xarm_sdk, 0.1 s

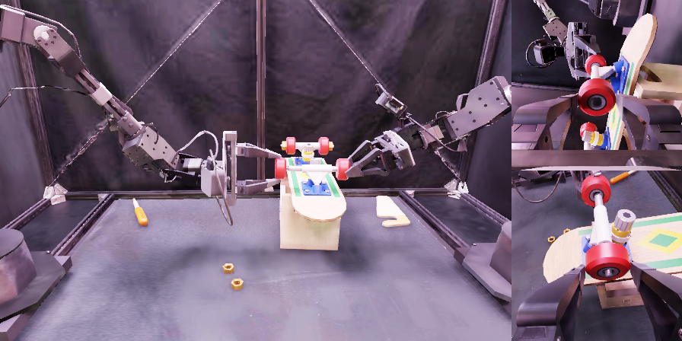R 162 -171 185, 8 91 -40, 99 -12 -8, 43. L 172 -23 181, -7 -100 -1, -11 2 -99, 43. Camera -467 43 409, 94 -4 -34, -4 -100 0
right.set_servo_cartesian([162.3, -171.0, 184.5, -168.7, -65.8, 72.6])
right.set_gripper_position(634)
left.set_servo_cartesian([172.3, -22.7, 181.3, -90.9, -6.2, 176.0])
left.set_gripper_position(643)

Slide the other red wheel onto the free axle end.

right.set_servo_cartesian([162.5, -171.0, 184.6, -168.9, -65.8, 72.8])
right.set_gripper_position(0)
left.set_servo_cartesian([173.5, -20.3, 181.5, -90.8, -6.2, 176.3])
left.set_gripper_position(0)
